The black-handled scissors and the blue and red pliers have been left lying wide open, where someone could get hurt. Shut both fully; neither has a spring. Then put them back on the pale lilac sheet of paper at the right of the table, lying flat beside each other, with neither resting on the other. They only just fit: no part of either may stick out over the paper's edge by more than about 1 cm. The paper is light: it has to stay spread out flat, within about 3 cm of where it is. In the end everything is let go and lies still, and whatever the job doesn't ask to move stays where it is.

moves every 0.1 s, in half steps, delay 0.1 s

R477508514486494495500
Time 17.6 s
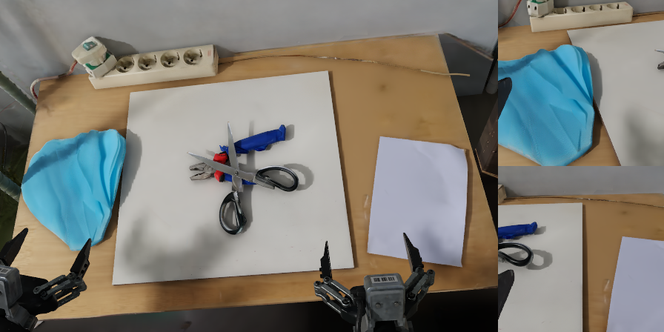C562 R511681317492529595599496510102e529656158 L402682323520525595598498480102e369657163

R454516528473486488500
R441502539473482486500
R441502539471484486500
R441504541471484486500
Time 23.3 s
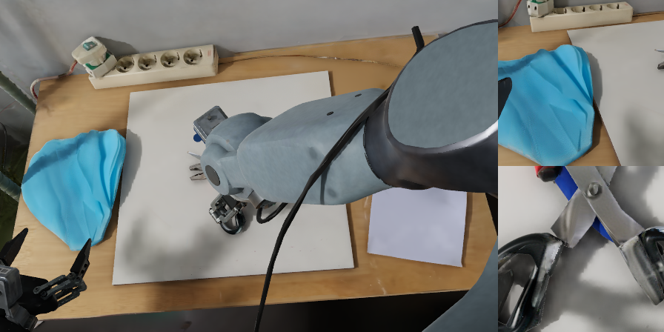C562 R468713347489596524579494561102e529576291 L402682323520525595598498480102e369657163

R502494496498500502493
R503492494498500502481
R505490494498500502485
R505492490498500502470
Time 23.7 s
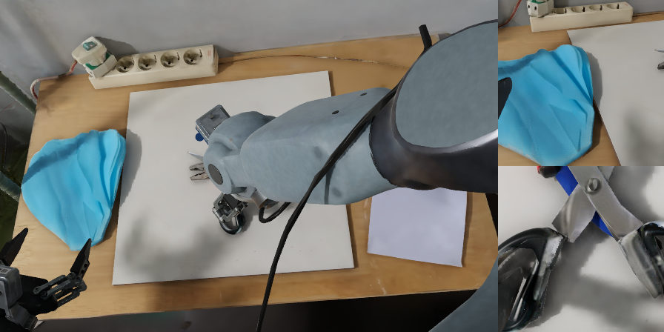C562 R468711346487596523579496561084e531576290 L402682323520525595598498480102e369657163

R507494489496500504478
R507496487496500504465
R509496489496500502476e502486496
R507500489496498502461e498484498
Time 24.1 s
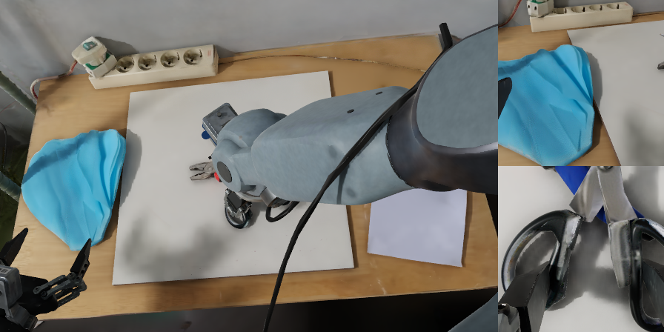C562 R470710345485597521580499560052e533575289 L402682323520525595598498480102e369657163

R505500492498498504472
R504500496498500502473
R504500498500500500484
R502500498500500500485
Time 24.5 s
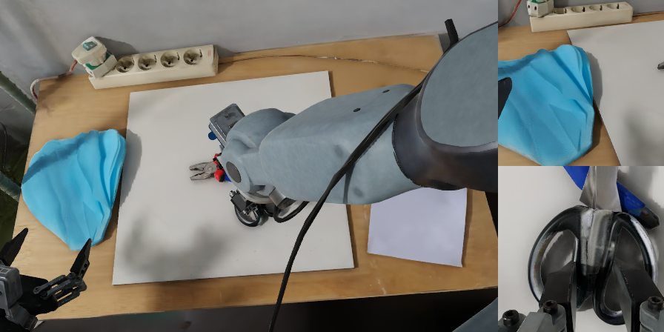C562 R470710344483597520579501561024e533573289 L402682323520525595598498480102e369657163

R500500498500500500486e492492501
Re492492501
hold
hold
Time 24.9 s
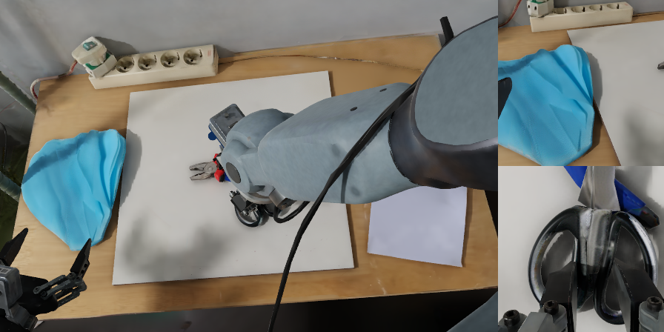C562 R470710344483597520579501561024e533571288 L402682323520525595598498480102e369657163

hold
R518464495498506500490
R533428491498512500490
R554440494498518500490
R563476485496520500490
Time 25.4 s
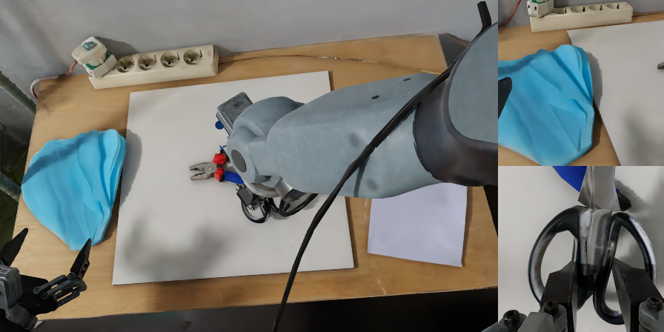C562 R476701342484597520584502555024e538567285 L402682323520525595598498480102e369657163

R574496478494522500490
R573496482494522500490
R571498484494522500490e528482476
R571500482496522500490e526482476
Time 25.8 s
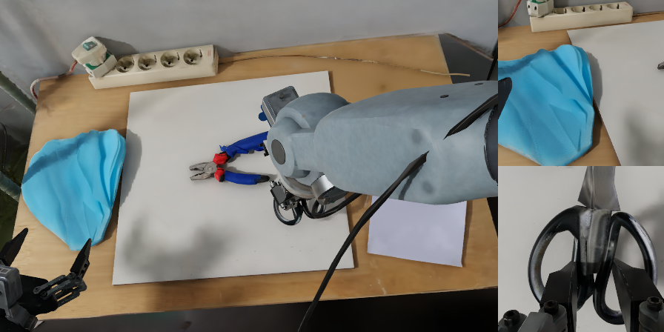C562 R491701338487598517591505541024e546564279 L402682323520525595598498480102e369657163

R543498490498514500490
R545498490498514500490
R557498487496518500490
R577500484494524500490
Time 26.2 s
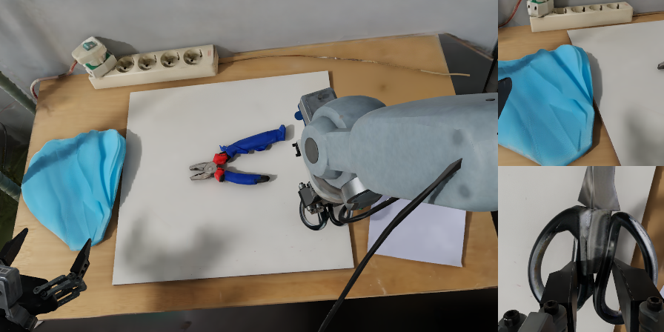C562 R503701336489598516595506530024e550562275 L402682323520525595598498480102e369657163

R543498490496514500490
R544498492498514500490e507486487
R553498488498518500490e511484483
R565500487496520498490
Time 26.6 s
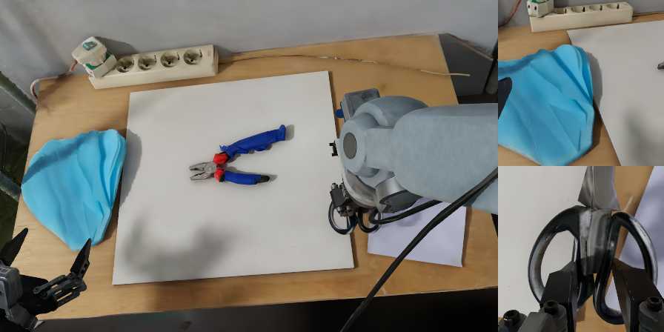C562 R513701333491598515598507518024e555560271 L402682323520525595598498480102e369657163

R547500490496514500490
R536506497498512500490
R530512498500514500490
R526514498498512500490
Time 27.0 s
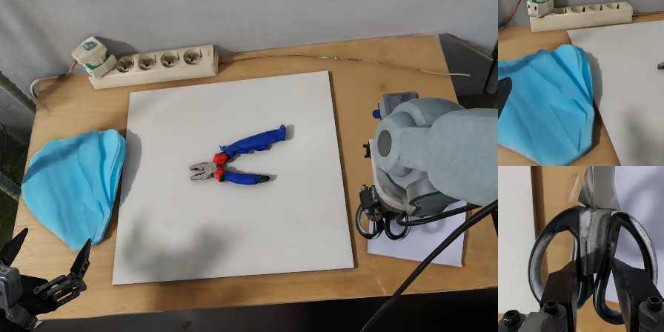C562 R520702331492599513599507509024e557560268 L402682323520525595598498480102e369657163

R522512496498510500490
R518508500500508500490
R516508499500506500490
R516508499498506500490
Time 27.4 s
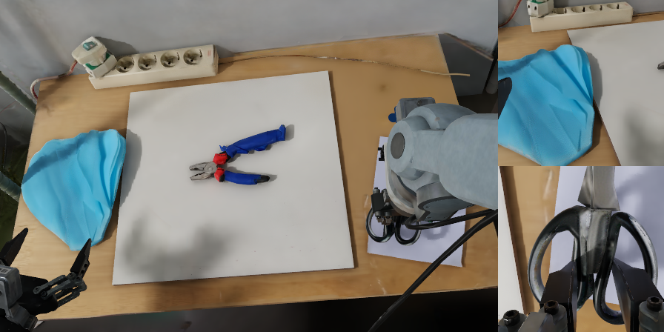C562 R525704330492599513600507503024e559562268 L402682323520525595598498480102e369657163

R516508499498506500490
R516508501500506500490
R510506501
R504502502
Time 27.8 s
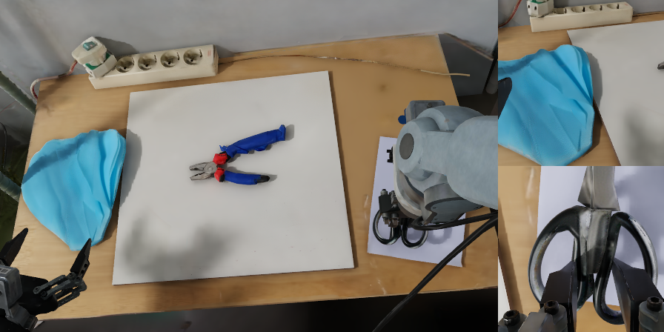C562 R527706329493599512600507500024e559562267 L402682323520525595598498480102e369657163

hold
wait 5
R500510502
R500518504500500498490
R498522500
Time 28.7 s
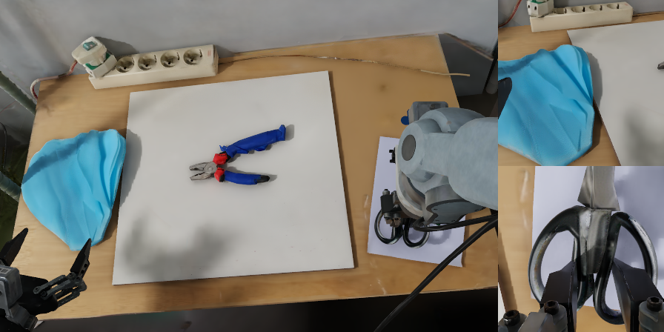C562 R528708329493599512600507499024e559563268 L402682323520525595598498480102e369657163

R496514502
R498512502
R496512502
R496514500
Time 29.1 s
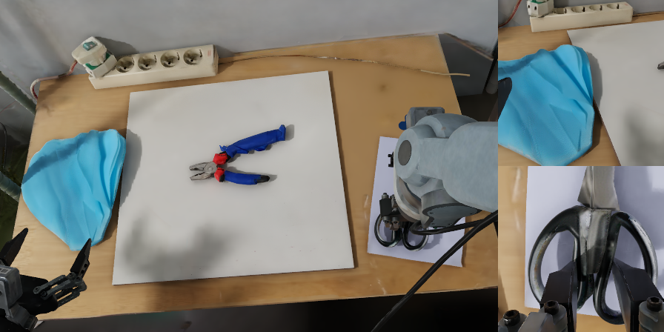C562 R528710330494599512600507499024e558565270 L402682323520525595598498480102e369657163

R496512500
R496510500
R496504502500498500514
hold
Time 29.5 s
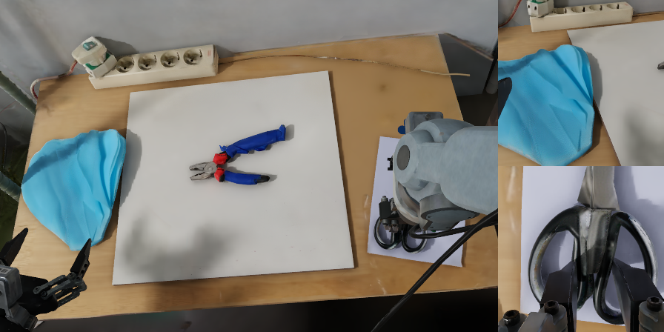C562 R527712330494599512600507499024e558566271 L402682323520525595598498480102e369657163

R498500502500498500513
R502502500500500500505
hold
hold
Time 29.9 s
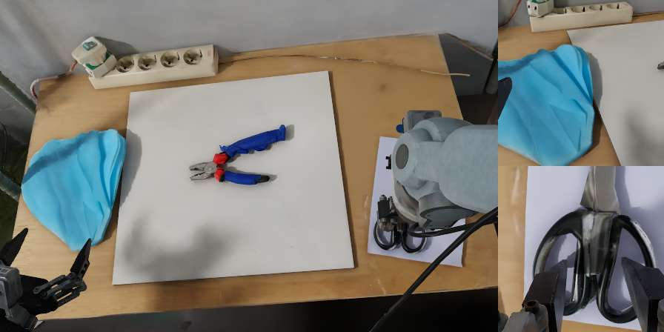C562 R527712330493599512600507500038e558566271 L402682323520525595598498480102e369657163

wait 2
R500488498
R500476498
R500456500
R498444502
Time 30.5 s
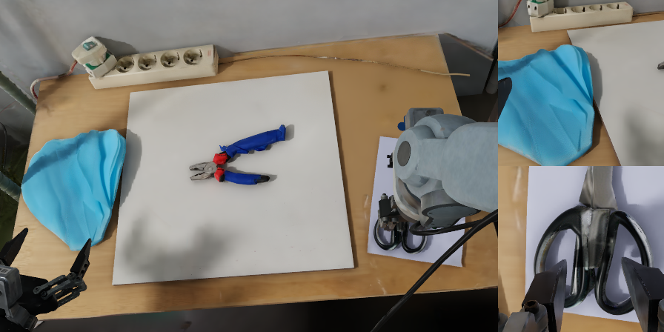C562 R527708329493599512600507499038e558563269 L402682323520525595598498480102e369657163

R483438509500514500540
R469440517500530498540
R446458531502532498540e495504508
R435478538502530500534e550598494
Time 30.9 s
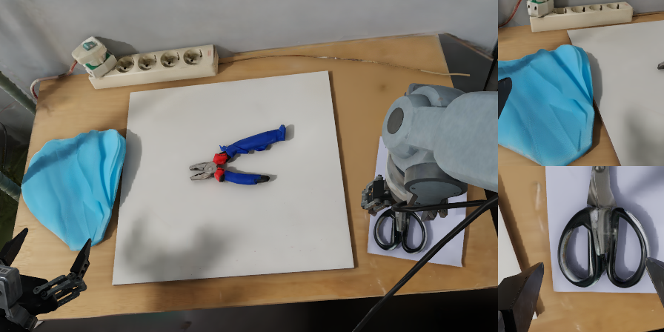C562 R523697332497599512598505482079e560563267 L402682323520525595598498480102e369657163

R448494524500520502522
R446496525500524504511
R435494536502528502500
R444498525500522506500
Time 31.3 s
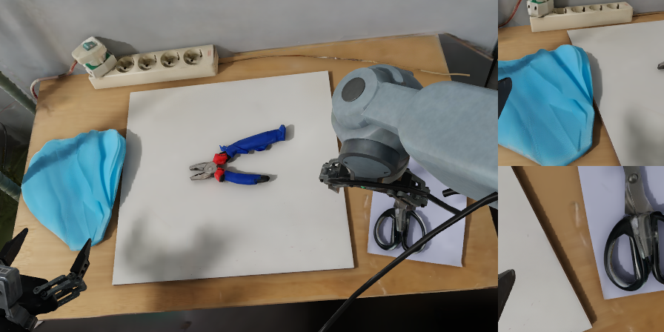C562 R515697337501599512594504467101e565579267 L402682323520525595598498480102e369657163

R444498527500522504500e486586519
R441498533500530500500
R444498525500522502500
R448496526500522502500e464548529
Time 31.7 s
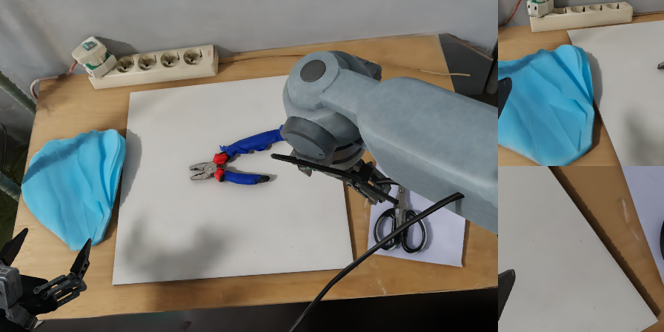C562 R504697342502599512587504451101e562597272 L402682323520525595598498480102e369657163

R445498533500530500500e453554536
R446500525500520502500
R452498526500522502500
R449498532500532500500
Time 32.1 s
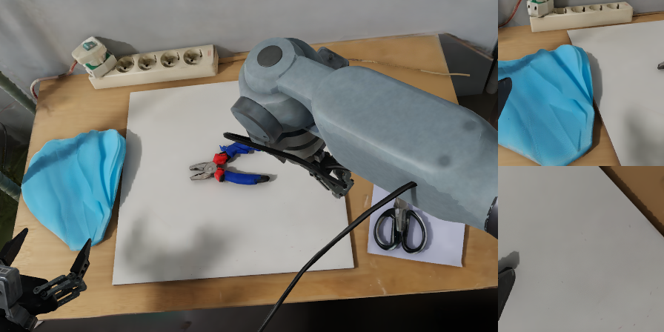C562 R495697347504599511576504435101e553606279 L402682323520525595598498480102e369657163

R448496526500522500500e450546526
R454498526500522500500e448552520
R444502529498530502500
R448498524500520502500
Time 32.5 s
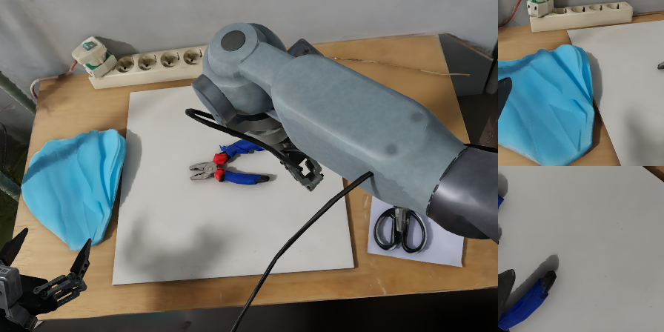C562 R483697352506599510562504422101e542612284 L402682323520525595598498480102e369657163

R454496526500522500500
R448498530498532498500e426528524
R450496526500522500500e435526519
R458506522498522502500
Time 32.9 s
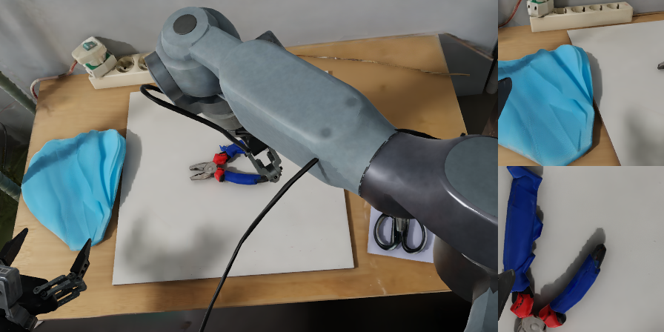C562 R473697356508599509549504413101e530615289 L402682323520525595598498480102e369657163

R464508525500524500500
R454506522500522500500
R475502516500514500500
R489510511500512500500
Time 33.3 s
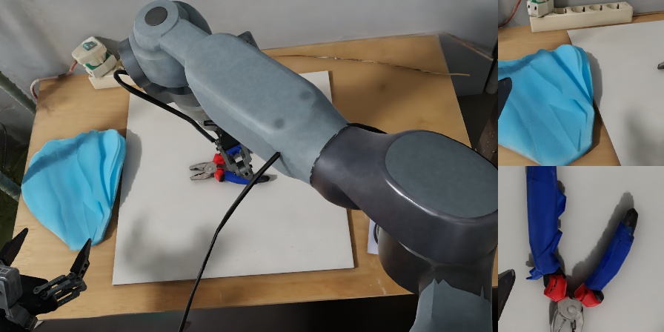C562 R467699359509599507538503407101e521617292 L402682323520525595598498480102e369657163

R493516509500512500500
R490520505500512500500
R494516504500510500500
R496514504500508500500e484522495
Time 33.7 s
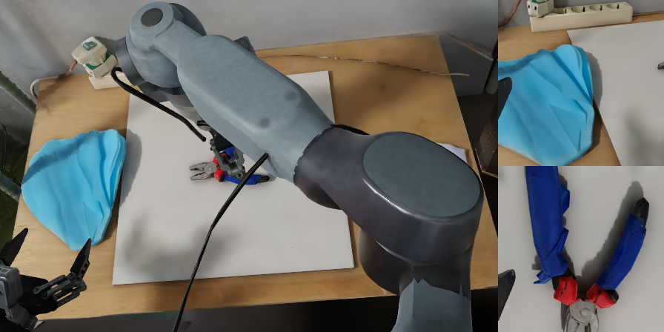C562 R466702360510599506530503405101e517618292 L402682323520525595598498480102e369657163

R494512504500508500500e484524495
R488514499498508502500
R492512503500508500500
R496506502
